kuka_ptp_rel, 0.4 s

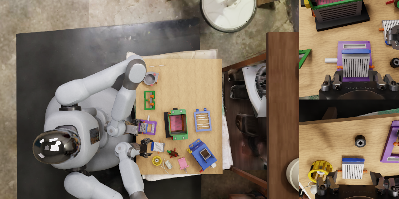R joints 40 60 -109 133 -35 -39 -64, 374 -142 65, 52 -12 -84, 22 98 0, 70. L joints -27 -73 93 -128 -139 -21 -71, 324 -17 44, 44 -11 -89, -25 -97 -1, 54. Camera 343 132 1992, 2 1 -100, 99 -12 2

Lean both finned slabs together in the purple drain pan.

R: PTP_REL {A1 -4.06, A2 -1.23, A3 0.57, A4 -2.69, A5 -3.99, A6 1.49, A7 -0.51}
R: GRIP(70.1)
L: GRIP(12.7)
